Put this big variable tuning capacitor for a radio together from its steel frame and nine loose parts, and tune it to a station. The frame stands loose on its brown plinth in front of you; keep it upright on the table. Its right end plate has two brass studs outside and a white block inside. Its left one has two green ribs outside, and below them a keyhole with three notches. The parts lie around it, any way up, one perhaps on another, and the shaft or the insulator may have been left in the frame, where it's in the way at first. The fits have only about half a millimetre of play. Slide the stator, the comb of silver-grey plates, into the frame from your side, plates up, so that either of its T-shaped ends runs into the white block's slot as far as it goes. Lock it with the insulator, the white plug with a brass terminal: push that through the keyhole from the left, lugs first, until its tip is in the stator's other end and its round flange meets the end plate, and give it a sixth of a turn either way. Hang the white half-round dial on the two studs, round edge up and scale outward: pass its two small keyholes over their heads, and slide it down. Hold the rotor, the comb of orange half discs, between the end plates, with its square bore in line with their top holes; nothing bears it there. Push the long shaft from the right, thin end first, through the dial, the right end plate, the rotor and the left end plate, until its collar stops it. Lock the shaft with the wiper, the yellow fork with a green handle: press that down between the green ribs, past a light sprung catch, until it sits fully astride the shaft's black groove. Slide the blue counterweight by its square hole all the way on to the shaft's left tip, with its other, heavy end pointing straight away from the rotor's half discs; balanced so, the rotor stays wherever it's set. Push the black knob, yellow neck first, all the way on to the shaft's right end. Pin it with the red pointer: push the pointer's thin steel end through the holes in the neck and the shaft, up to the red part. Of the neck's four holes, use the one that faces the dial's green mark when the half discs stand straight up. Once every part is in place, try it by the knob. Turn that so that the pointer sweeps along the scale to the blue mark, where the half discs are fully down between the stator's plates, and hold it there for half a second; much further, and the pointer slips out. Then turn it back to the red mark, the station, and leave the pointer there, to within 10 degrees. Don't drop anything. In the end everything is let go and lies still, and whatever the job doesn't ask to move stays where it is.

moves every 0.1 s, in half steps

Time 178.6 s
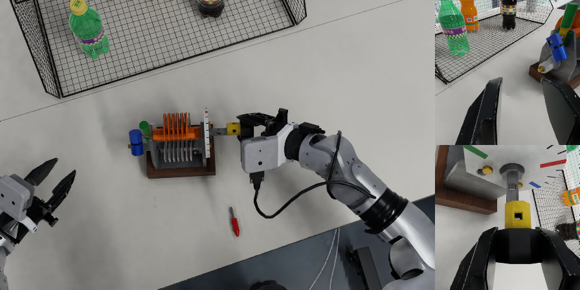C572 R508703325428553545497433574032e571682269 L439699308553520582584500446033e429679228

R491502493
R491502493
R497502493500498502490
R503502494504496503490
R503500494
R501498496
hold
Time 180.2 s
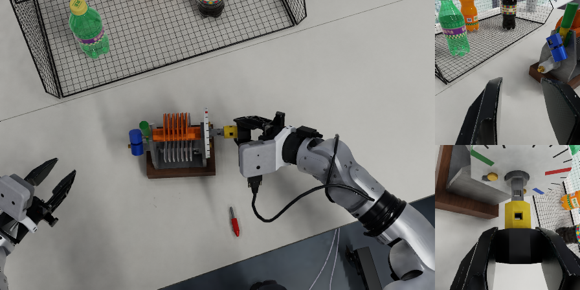C572 R507704324426551544496431573032e571682269 L439699308553520582584500446033e429679228

R504498501
R504498503
R504498503
R504498503
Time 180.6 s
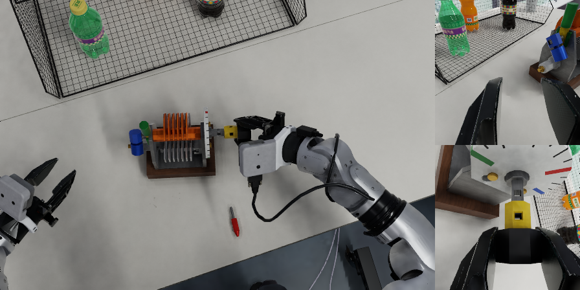C572 R507704324426551544496432573032e571682269 L439699308553520582584500446033e429679228

R504498503
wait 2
R494498501
R486498502
R486498500
R482500499
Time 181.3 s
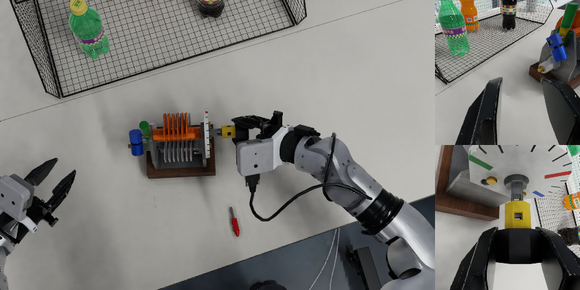C572 R506704324426552544496433574032e570682270 L439699308553520582584500446033e429679228

R482500499
R480500499
R480498499504500499490
R480498499
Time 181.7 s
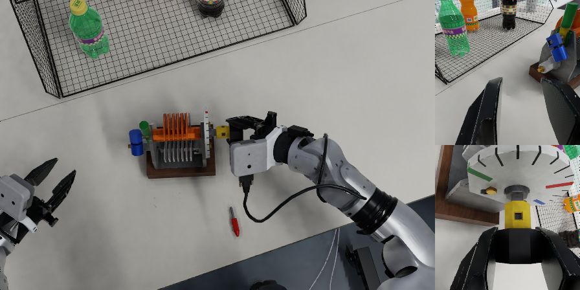C572 R503704324427552544496433574032e568683271 L439699308553520582584500446033e429679228

R480498499
R486498500
R490498500
R494498499
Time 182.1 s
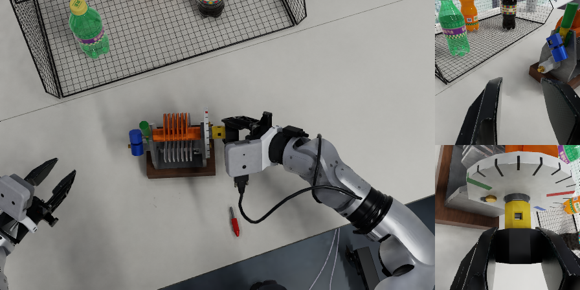C572 R502704324427552544496432574032e568683271 L439699308553520582584500446033e429679228

R494498499
R494498499
R494498499
R496498499
R496498499
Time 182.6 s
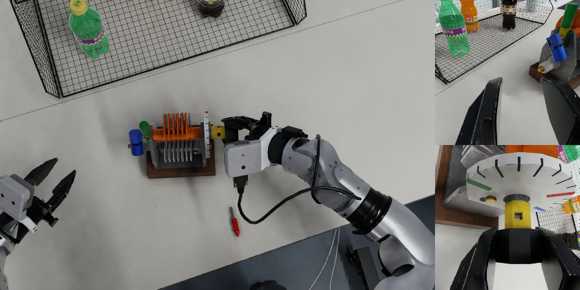C572 R501704324427552545496432573032e567683272 L439699308553520582584500446033e429679228

R496498499
R496500499
R496500499
R496500497486500500490
R496500497470500499490
R497502495451500500490
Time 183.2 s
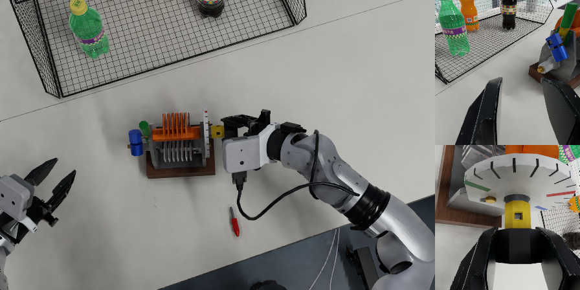C572 R501704324428557540495439579032e566681273 L439699308553520582584500446033e429679228

R499502496443500501490
R499502494441500501490
R499502492439500500490
R499502492447500502490
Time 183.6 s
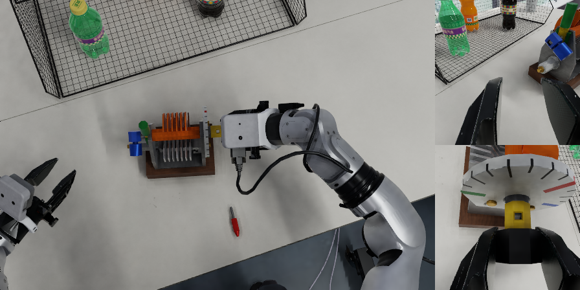C572 R501704324429567522495464593032e561678278 L439699308553520582584500446033e429679228

R499502492453500503490
R499500494471500502490
R499500496486500502490
R499500496494500501490
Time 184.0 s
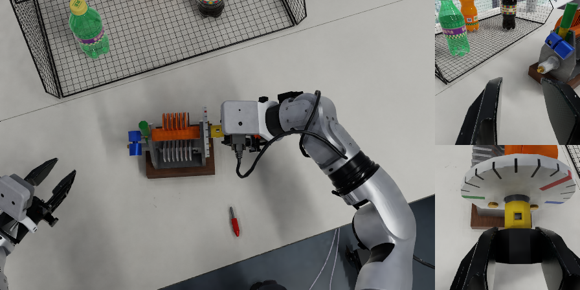C572 R501704323429570510495481598032e557675280 L439699308553520582584500446033e429679228

R499498496
R499500496
R499500496
R499498496
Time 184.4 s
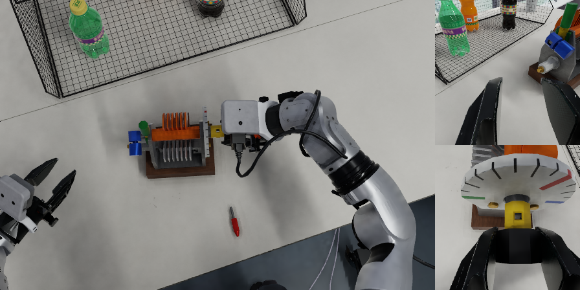C572 R501704323429570510496482598032e557675280 L439699308553520582584500446033e429679228

hold
hold
R498498500500498502514
R498500500500498502514
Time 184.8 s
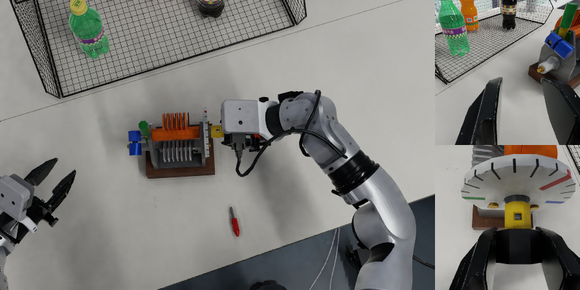C572 R500704322428569508494483598038e557675280 L439699308553520582584500446033e429679228

R498498500500498500512
R511506506
R511506506500506498500
R509506506
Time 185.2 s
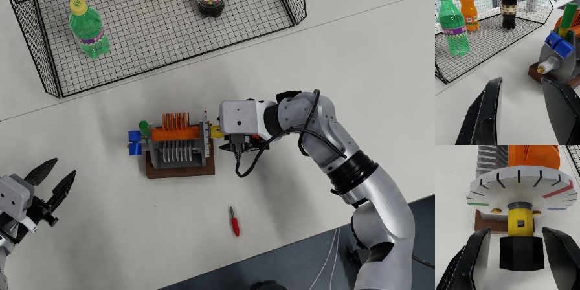C572 R500704322428569508494483598044e557675280 L439699308553520582584500446033e429679228

R506504503
R516488501
R529476496
R537466494
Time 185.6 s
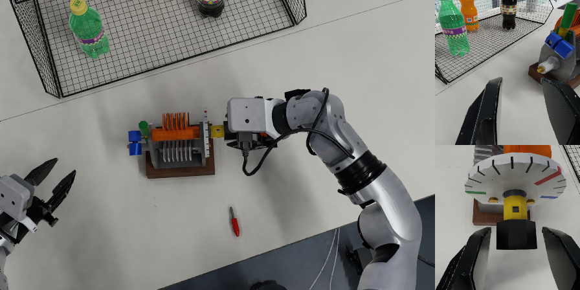C572 R503702323429570510496482598044e559674280 L439699308553520582584500446033e429679228

R536462490500496500500
R532468477510482489500
R528472466522468479500
R520488451536452467500
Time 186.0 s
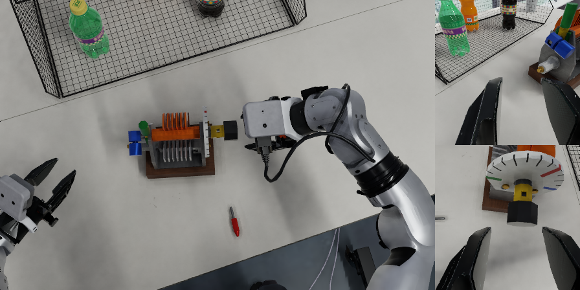C572 R511696319433574508483475595044e565670278 L439699308553520582584500446033e429679228

R514506437541446460500
R507518428545442457500
R504528424544440454500
R498536423544440454494
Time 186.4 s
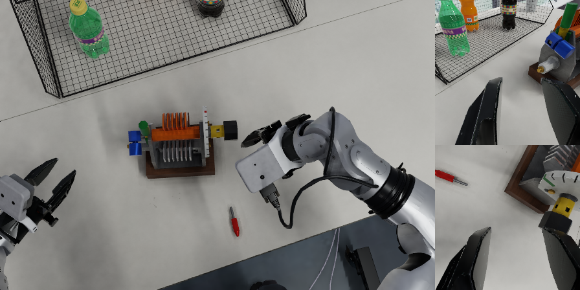C572 R512698308451587509446461574043e569667275 L439699308553520582584500446033e429679228

R498538425544440454494
R497540429546442455493e504480499
R497542429546442455500e493482505
R497550431546444455500
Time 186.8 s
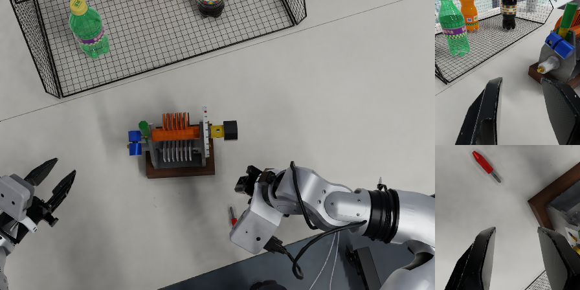C572 R511704295470593521414464537036e569664276 L439699308553520582584500446033e429679228

R495554432543444456500
R493554440543446458500
R496554449541450460500
R497546465536460467500e437506528
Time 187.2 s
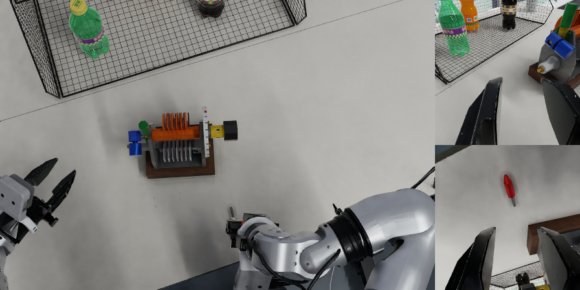C572 R509712285483591537402482498036e560666280 L439699308553520582584500446033e429679228

R499540478529468472500e440500523
R504536488522476479500
R506538489515480482500
R504536503512486486500
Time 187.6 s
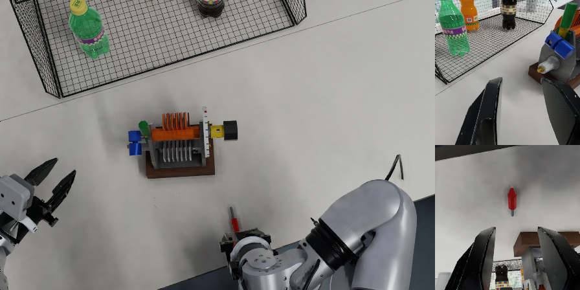C572 R508717283486587547402495481036e552667283 L439699308553520582584500446033e429679228

R499540508510488487500e468500507
R503530507506492491500e477494504
R506518503503496494500
R508512499
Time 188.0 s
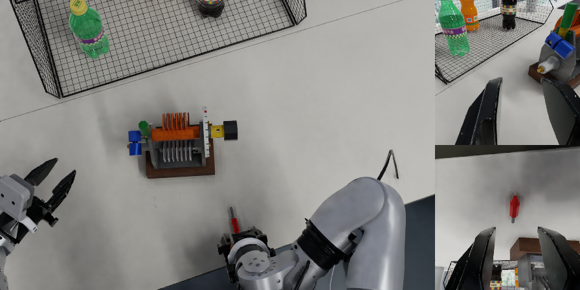C572 R508720284488586550403500477036e549666284 L439699308553520582584500446033e429679228

R502508498
R502506498
R502506498
R502504498
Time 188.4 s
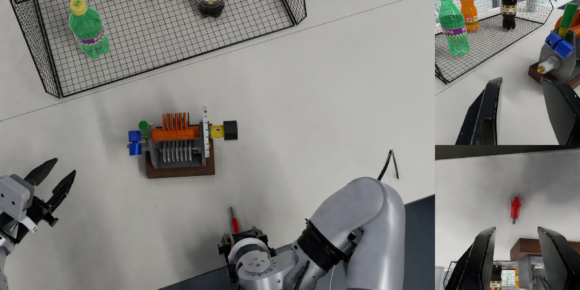C572 R509721284488586550403500477036e549666284 L439699308553520582584500446033e429679228

R500504498
hold
hold
hold
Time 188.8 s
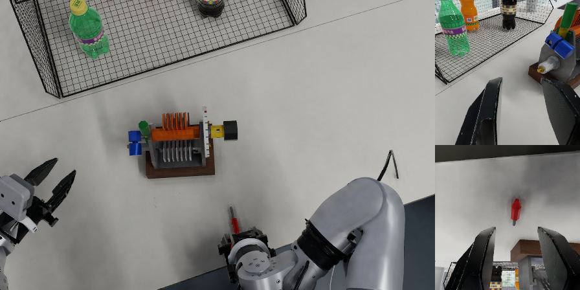C572 R509721284489586550403501477036e549667284 L439699308553520582584500446033e429679228

hold
R499512506500502502494
R496522512500504502494
R496526515
R496520515500502502500
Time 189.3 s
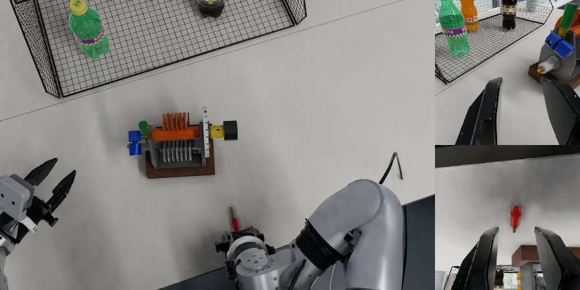C572 R508724286488586550402499479031e549668284 L439699308553520582584500446033e429679228

R498512510e491490503
R499512508498500500494e489488502
R503514509498502498494
R503518509
